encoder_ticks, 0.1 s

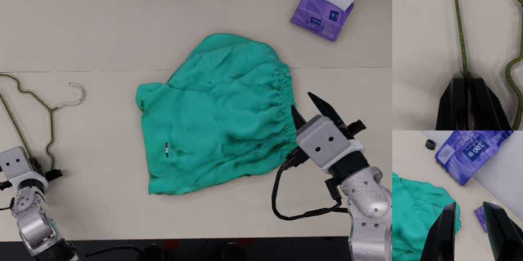R joints -56 -51 1 -29 24 72 35, 378 -117 310, 83 48 -28, 56 -66 50, 27. L joints -16 18 43 2 1 54 -12, 286 407 10, 66 43 -62, 54 -84 0, 4. Camera 142 15 856, 30 4 -95, 14 -99 0
1409,1463,2063,1716,2322,2862,2447,27,1867,2255,2540,2068,2064,2664,1912,4

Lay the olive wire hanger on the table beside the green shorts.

1409,1463,2063,1716,2323,2862,2447,28,1865,2256,2539,2068,2064,2678,1913,0
